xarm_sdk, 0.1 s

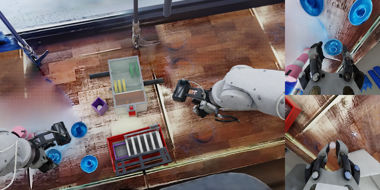R 435 -210 72, 16 24 -96, 82 -57 0, 20. L 375 308 52, 6 -20 -98, -94 -34 1, 58. Camera 188 38 898, 37 -8 -92, -21 -98 0
right.set_servo_cartesian([434.7, -210.3, 72.3, -179.8, -16.6, 55.5])
right.set_gripper_position(141)
left.set_servo_cartesian([374.6, 307.7, 51.5, 179.7, -11.9, -70.3])
left.set_gripper_position(410)

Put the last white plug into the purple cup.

right.set_servo_cartesian([443.4, -182.1, 93.0, -180.0, -17.3, 57.1])
right.set_gripper_position(0)
left.set_servo_cartesian([374.6, 307.6, 51.5, 179.6, -11.9, -70.2])
left.set_gripper_position(122)
